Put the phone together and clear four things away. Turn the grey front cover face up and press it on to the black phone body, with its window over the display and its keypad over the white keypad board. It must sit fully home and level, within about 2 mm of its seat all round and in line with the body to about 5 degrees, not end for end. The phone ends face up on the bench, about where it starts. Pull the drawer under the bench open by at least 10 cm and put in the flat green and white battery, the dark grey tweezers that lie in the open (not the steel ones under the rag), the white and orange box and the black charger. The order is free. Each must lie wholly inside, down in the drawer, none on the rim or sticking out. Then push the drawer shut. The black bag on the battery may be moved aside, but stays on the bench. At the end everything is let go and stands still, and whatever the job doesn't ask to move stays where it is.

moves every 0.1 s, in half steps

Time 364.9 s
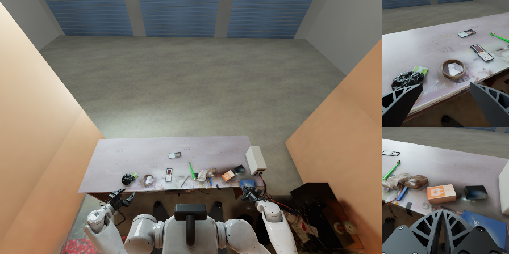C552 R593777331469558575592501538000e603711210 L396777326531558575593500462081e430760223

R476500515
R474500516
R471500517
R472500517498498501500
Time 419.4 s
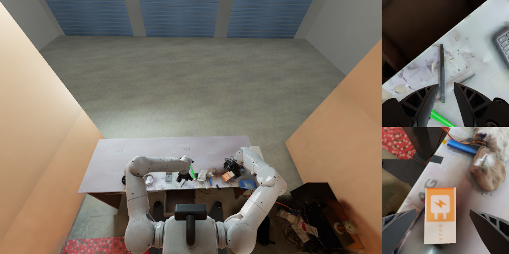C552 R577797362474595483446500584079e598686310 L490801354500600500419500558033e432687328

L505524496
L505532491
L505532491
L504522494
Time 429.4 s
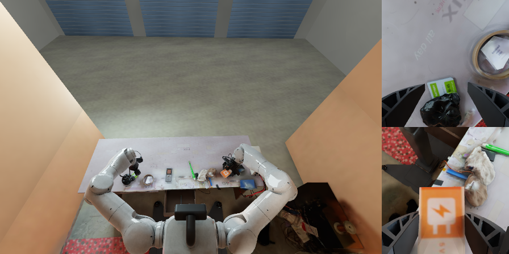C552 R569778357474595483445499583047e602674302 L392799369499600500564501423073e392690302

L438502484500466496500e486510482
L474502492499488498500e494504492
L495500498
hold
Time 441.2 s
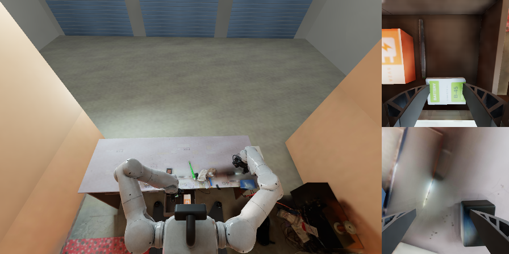C552 R605805377500600500459500591079e602700309 L471818328501600500400501497055e421689325

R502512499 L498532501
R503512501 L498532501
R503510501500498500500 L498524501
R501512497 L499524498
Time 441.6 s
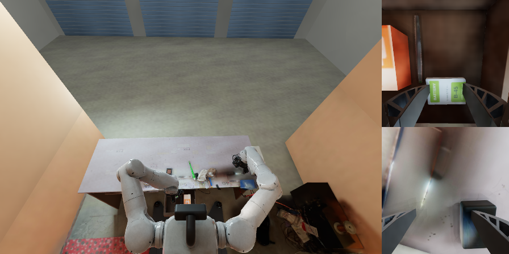C552 R606806378500600501459499591079e602701309 L471823328501600500400501497055e423693326

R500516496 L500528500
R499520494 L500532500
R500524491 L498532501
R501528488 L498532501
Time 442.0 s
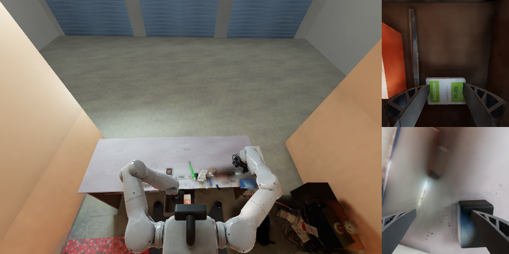C552 R605806379500600502458498591079e602701309 L471829328501600500400501497055e424697327

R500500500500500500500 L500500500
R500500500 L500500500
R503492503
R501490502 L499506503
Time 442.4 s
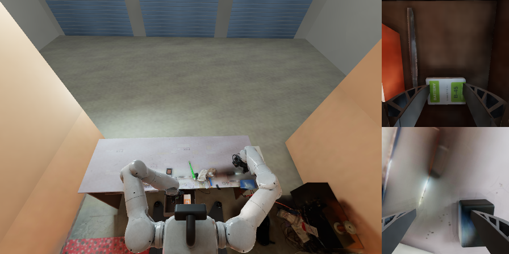C552 R606805379500600501458499591079e602701309 L471829328501600500400501497055e425698327

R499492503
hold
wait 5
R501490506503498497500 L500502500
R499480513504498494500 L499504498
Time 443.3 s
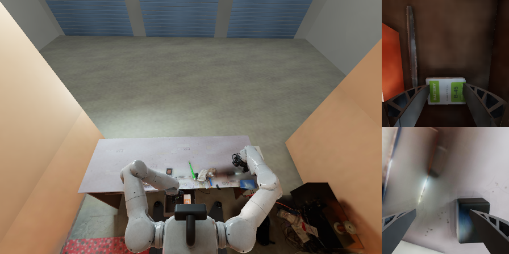C552 R605803380501600502458498591079e602700309 L471830328501600500400501497055e425698327

R499476518503498492500 L499506498
R499484512502498495500 L498506501
R497492517504498494500 L498504501
R498496525503498492500 L500504500
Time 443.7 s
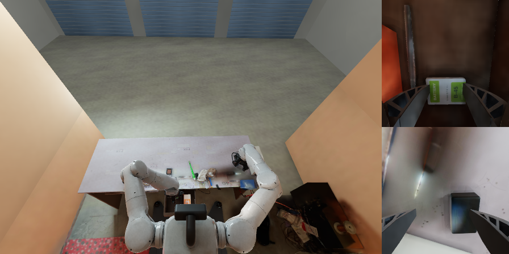C552 R605800383506600504457498590079e601698310 L471831328501600500400501497055e425699327

R497496532503498492500
R497498532503498492500 L500504500
R496500530503498492500
R496500526503498492500 L500504500
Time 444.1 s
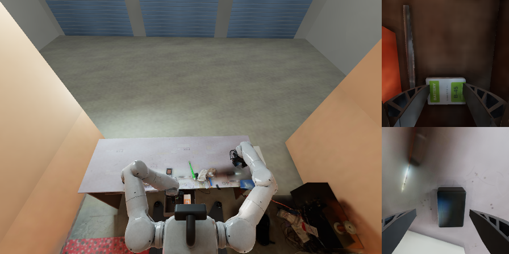C552 R605799389511599506456499590079e596699314 L471832328501600500400501497055e425699327

R498510521504498494500 L501504502
R499520518504498494500 L501504502
R500524515501498493500 L501504502
R498526510 L500504500
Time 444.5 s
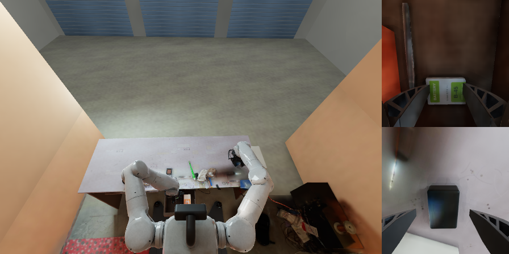C552 R604803393514599508455499589079e593702317 L471832328501600500400501497055e426700327

R500530504
R500532500
R500532500 L501502502
R500524500
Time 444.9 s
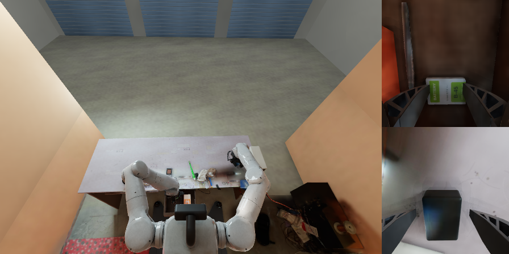C552 R604809393515599508454499589079e591705318 L471833328500600500400500497055e426700327

R500512500500500500460 L500500500500502500514
R499502503502500499460 L500500500500502500510
R496500502501500502460 L500500500500500500508
R498502501500500500460
